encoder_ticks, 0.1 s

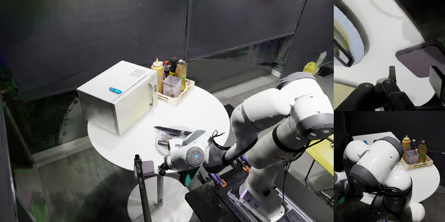R joints -1 -21 64 -156 -48 159 79, 282 367 104, 62 3 -78, -39 88 -28, 46. Camera -372 732 1031, 67 -39 -63, -50 -86 0
2041,1814,2771,269,1499,3857,2952,46

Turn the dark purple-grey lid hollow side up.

1917,1765,3002,310,1396,3764,3080,46
